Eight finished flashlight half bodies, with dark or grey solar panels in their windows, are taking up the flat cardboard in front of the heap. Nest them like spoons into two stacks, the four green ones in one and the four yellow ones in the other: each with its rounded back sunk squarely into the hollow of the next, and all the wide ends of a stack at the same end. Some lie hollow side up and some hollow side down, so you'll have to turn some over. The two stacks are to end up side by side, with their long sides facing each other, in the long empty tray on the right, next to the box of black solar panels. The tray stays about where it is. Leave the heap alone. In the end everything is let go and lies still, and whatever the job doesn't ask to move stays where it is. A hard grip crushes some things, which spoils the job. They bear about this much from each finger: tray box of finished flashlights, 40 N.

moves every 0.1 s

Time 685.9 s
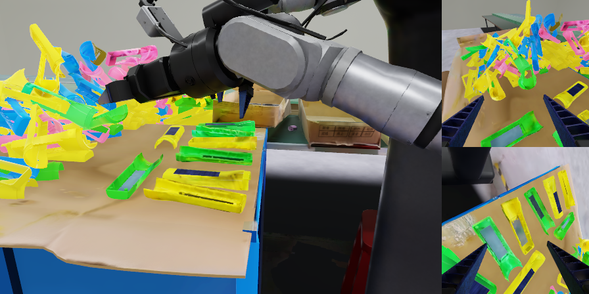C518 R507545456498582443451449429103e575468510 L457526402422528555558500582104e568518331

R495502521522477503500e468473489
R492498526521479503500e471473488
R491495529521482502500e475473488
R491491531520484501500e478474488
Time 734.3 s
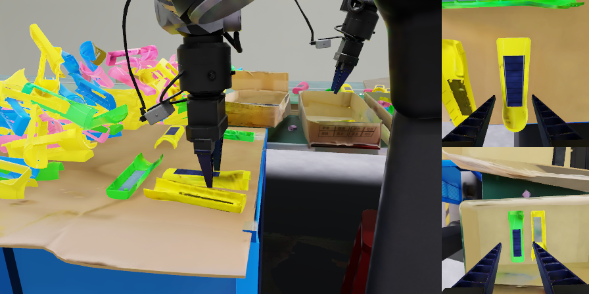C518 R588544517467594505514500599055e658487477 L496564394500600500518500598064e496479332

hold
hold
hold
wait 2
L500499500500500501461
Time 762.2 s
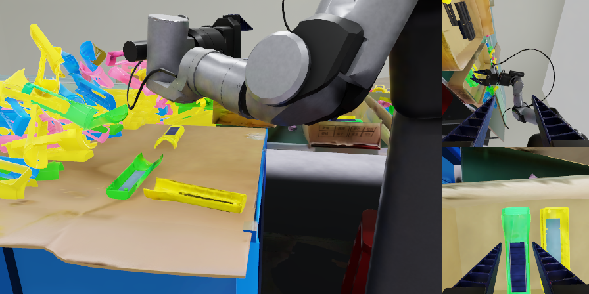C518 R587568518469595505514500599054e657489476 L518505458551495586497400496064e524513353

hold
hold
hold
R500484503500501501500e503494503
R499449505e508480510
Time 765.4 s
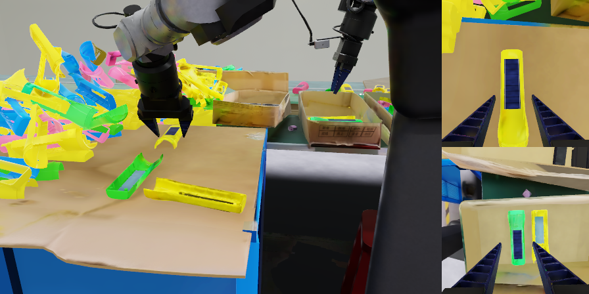C518 R587544517469595504515500599055e660479481 L468563461505582557600500492064e498485369

L498506498
hold
hold
hold
L500500501500500501462
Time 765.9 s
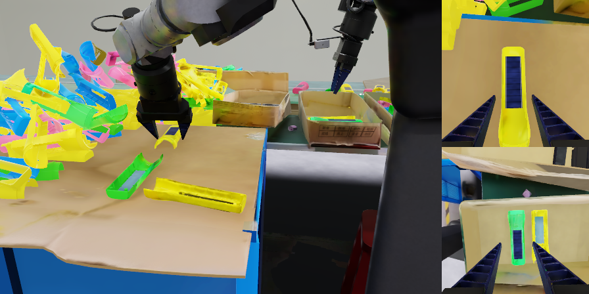C518 R587544517469595504515500599055e660479481 L468563461504582557600500493057e498485369

L500500501500500501462
L501501500500500500475
L500501499500500500486
L500501499500500500486
L500501499500500500486
L498488501e495493497
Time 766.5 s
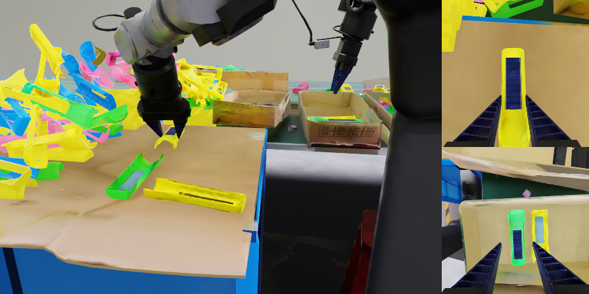C518 R587544517469595504515500599055e660479481 L468563461504582557600500493041e498484369

L497462503e485476490
L498444502e479461485
L501453500e483465486
L503481498e493484493
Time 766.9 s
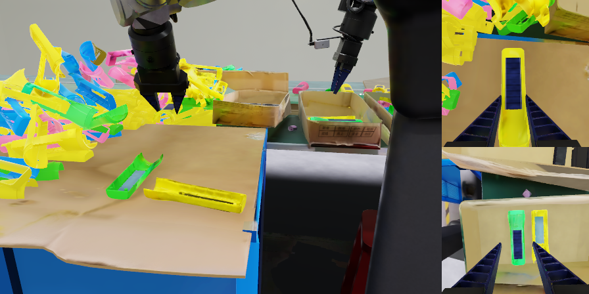C518 R587544517469595504515500599055e660479481 L468547461504582557600500493041e492473365

L502496500
hold
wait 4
L504499502501499498490e500501498
L517500507505498494490e501506493
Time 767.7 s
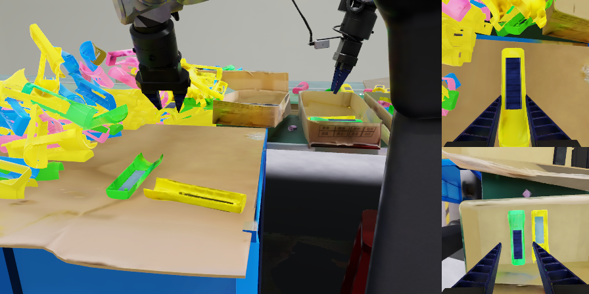C518 R587544517469595505515500599055e660479481 L470546462505581559600498494041e492474363

L534500513511496488490e502514485
L550498516516494481490e505521478
L560491517519491476490e507525473
L565481515520488471490e511527468
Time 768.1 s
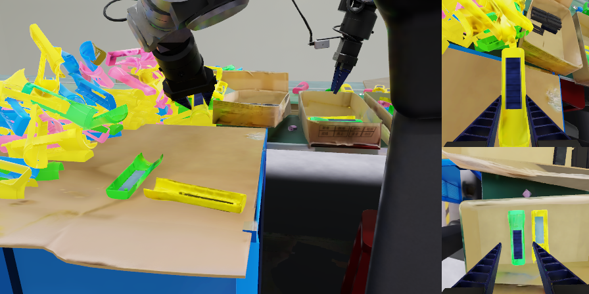C518 R587544517469595505515500599055e660479481 L490543469518561577595470502041e494482354

L565469510521486466490e514528465
L558459503521484463490e518527462
L548453496519482461490e521525460
L537450490517481460490e523522461
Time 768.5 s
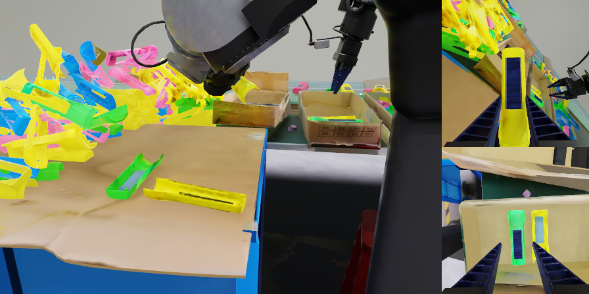C518 R587544517469595505515500599055e660479481 L512526470519524595564423507041e502492339

L525451484515481461490e524517463
L514457480512482463490e524513465
L507464478510485467490e523510470
L503474480507487472490e522509475
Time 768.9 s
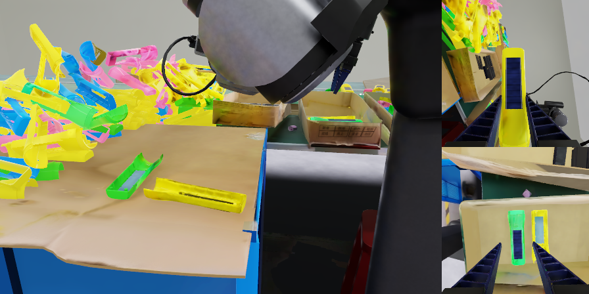C518 R587544517469595505515500599055e660479481 L516510462500503600516401503041e510497326

L500482484505490479490e516505482
L500489490503494489490e509501489
L499495496501498496490e504500495
L500498499
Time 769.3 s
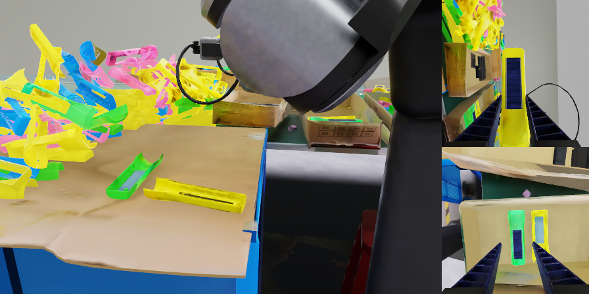C518 R587544517469595505515500599055e660479481 L516506459493500600500400500041e514498322

hold
hold
hold
R495501497498502502500e499504499
R480503487490507508500e493515498
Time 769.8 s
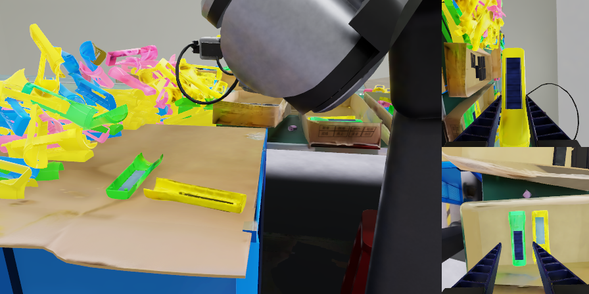C518 R585544516466594502517504598055e659481481 L516506459493500600500400500041e514498322

R457504474480513516500e484529497
R436500462470517521500e474540496
R419490452462517524500e463547496
R409474446456514526500e453549496
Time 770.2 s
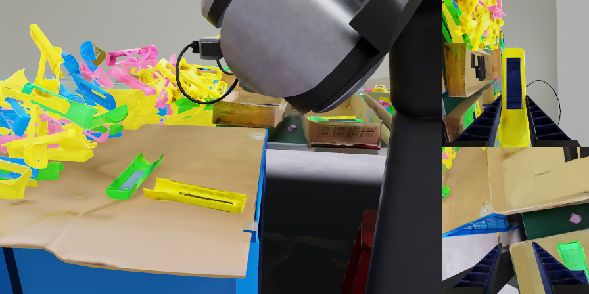C518 R558541499437573473530555578055e648497479 L516506459493500600500400500041e514498322

R406457442452510526500e445546495
R412442443451504523500e440540494
R425435448454499520500e440532495
R442436457461495516500e446522494
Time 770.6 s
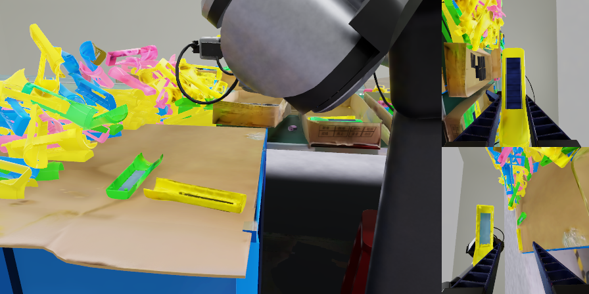C518 R524517477420520444509597522055e626512476 L516506459493500600500400500041e514498322

R460448468470493512500e456514495
R477467481482495507500e472507497
R491488492493498502500e489503498
R498497497
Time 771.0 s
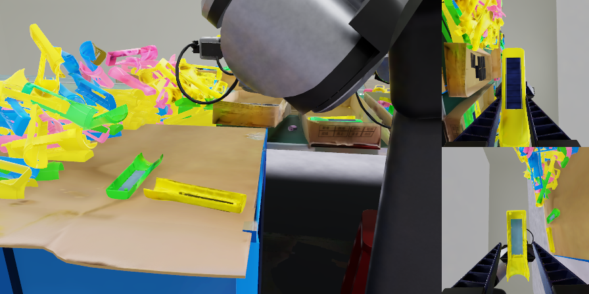C518 R516506470422500438500600500055e616515475 L516506459493500600500400500041e514498322

hold
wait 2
R493501490e499501498
R483501472499499499500e500502494
R483500466e501503492
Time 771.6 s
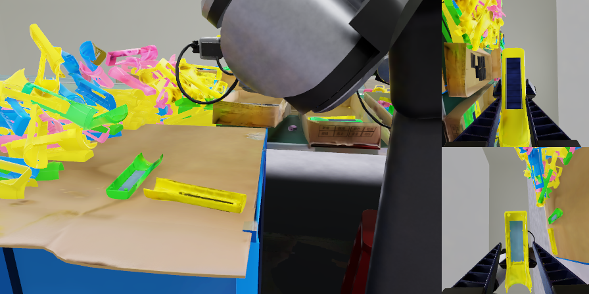C518 R512506464422500438501600499055e616516474 L516506459493500600500400500041e514498322

R493499479e501502495
R499500494
hold
hold
hold
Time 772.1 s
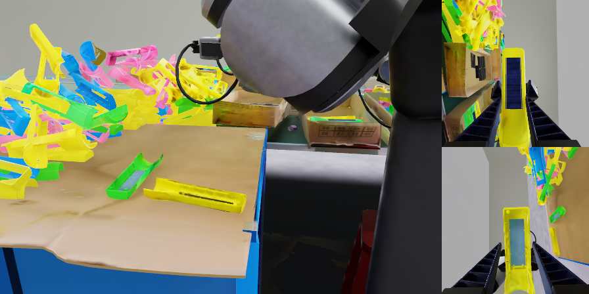C518 R511506461422500437501600499055e616516473 L516506459493500600500400500041e514498322

R500501500500500500469
R500500500500500500469
R500500500500500500481
R500500500500500500484
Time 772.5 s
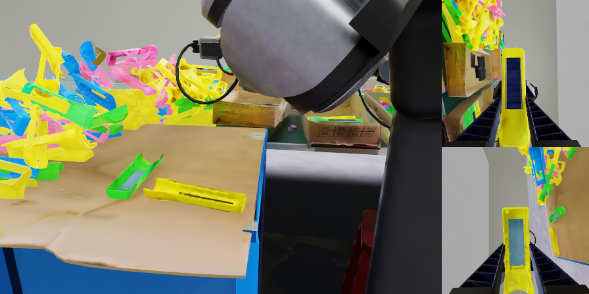C518 R511506460422500437501600499042e616516473 L516505459493500600500400500041e514498322

R500500500500500500484
R500500500500500500484
L500500500500500500525
L500500500500500500525
L500500500500500500517
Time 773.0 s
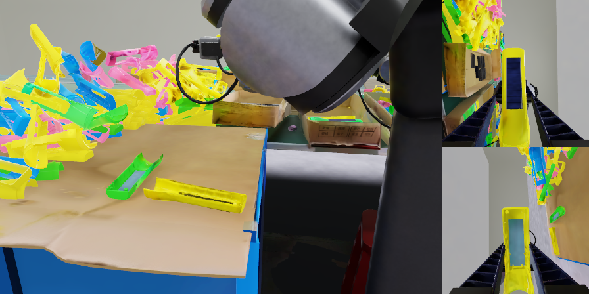C518 R511506460422500437501600499042e616516473 L516505459493500600500400500063e514498322

hold
hold
hold
R506510507505502499490e507498501
R522535528519505495490e525492507
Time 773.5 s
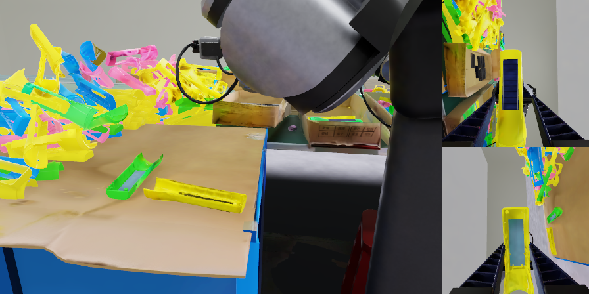C518 R513510463421506439502600506042e620514474 L516505459493500600500400500064e514498322

R548564556536507489490e546481515
R577578579549505482490e562468519
R603575593557499476490e568455519
R620556598559491472490e564444518
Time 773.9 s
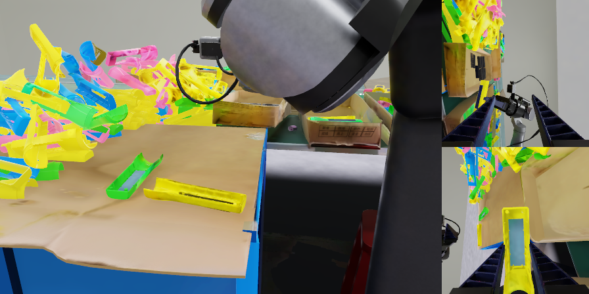C518 R547540496431564466525565571042e642500481 L516505459493500600500400500064e514498322

R623529594554484469490e554439516
R609505581545481469490e540440514
R582490562533482474490e526450511
R548488536519488483490e513469507
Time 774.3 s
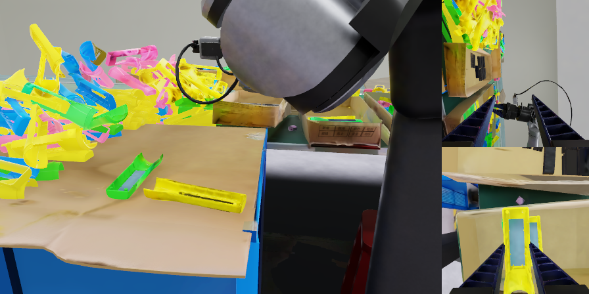C518 R586542526467594501517505598042e657480486 L516505459493500600500400500064e514498322

R518493514508496493490e505488503
R504498502
hold
hold
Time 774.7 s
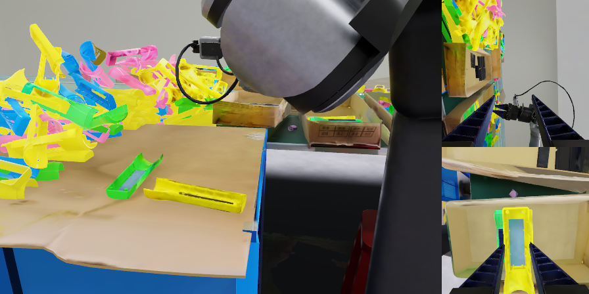C518 R589541528470595504515500599042e658478487 L516505459493500600500400500064e514498322

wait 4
R499514507e496506501
R499548518499501501490e489521499
R502577519e483532497
R506570509498500499490e485526496
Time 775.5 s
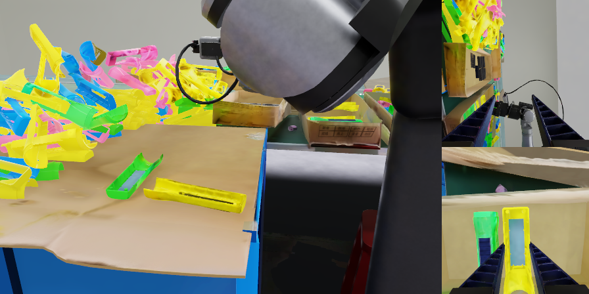C518 R590561535469595505515500599042e654485486 L516505459493500600500400500064e514498322

R504534500e493512499
R500508500
hold
hold
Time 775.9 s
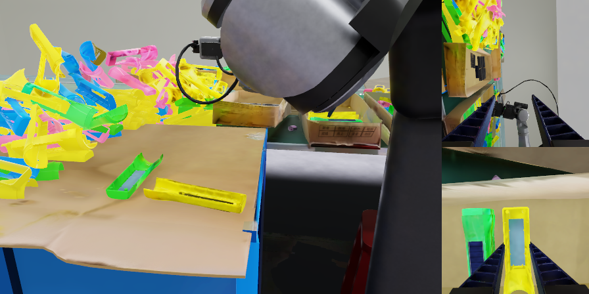C518 R590567535470595504515500599042e652487486 L516505459493500600500400500064e514498322

hold
hold
R499500500500500500515
R499500500500500500515
R500500499500500500511
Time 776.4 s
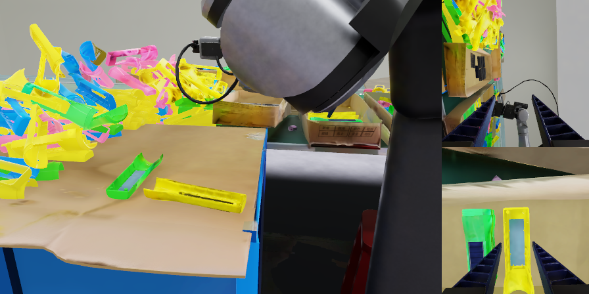C518 R590567535470595504515500599054e652487486 L516505459493500600500400500064e514498322

hold
hold
hold
R501491503500501500500e502496502
R502467507500503501500e505486506
